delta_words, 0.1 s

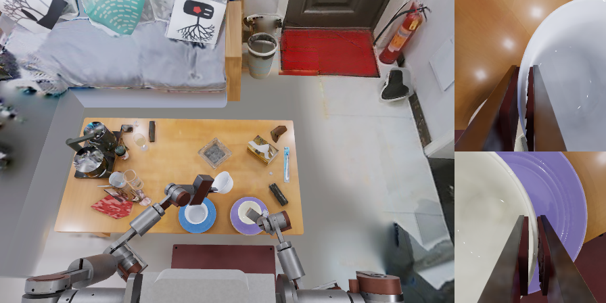R 138 1456 337, 0 95 31, 80 19 -57, 5. L -87 1414 478, 59 76 26, 47 -59 66, 5. Camera 1547, -1 90 44, 100 2 0

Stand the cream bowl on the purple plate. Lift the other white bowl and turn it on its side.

R down 2 near 1 tipaway 0 close 5 L left 1 up 1 tipaway 0 close 5
